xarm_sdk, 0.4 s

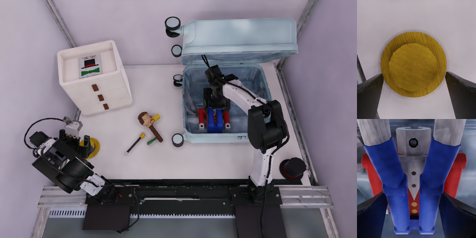R 381 -158 99, 34 1 -94, 0 -100 -2, 67. L 217 465 54, 68 -18 -71, -26 -96 -1, 85. Camera -198 -24 971, 52 4 -85, 1 -100 -4
right.set_servo_cartesian([381.4, -158.2, 98.8, -179.1, -19.6, -0.5])
right.set_gripper_position(668)
left.set_servo_cartesian([217.2, 464.8, 53.9, -179.2, -44.9, -15.9])
left.set_gripper_position(850)

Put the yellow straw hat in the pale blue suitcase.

right.set_gripper_position(265)
left.set_servo_cartesian([226.0, 463.6, 37.9, -179.5, -44.6, -14.9])
left.set_gripper_position(847)
